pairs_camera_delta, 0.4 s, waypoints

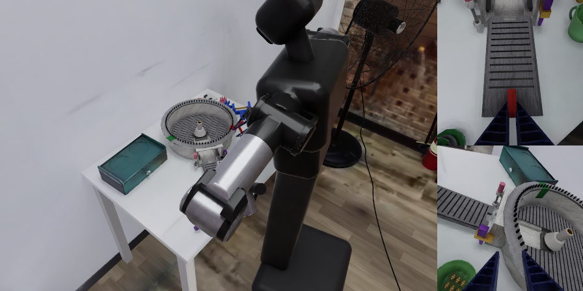R 73 -55 1364, -85 51 17, -44 -84 32, 30. L 14 165 1258, -20 3 98, 96 -19 20, 10. Camera 1044, 1 -72 -70

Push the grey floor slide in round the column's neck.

R: position x=+18 y=+24 z=+4 rotation rx=+4.7 ry=-8.0 rz=+2.2 grip=-1 | L: position x=+0 y=+1 z=-1 rotation rx=+0.0 ry=+0.0 rz=-0.2 grip=-10
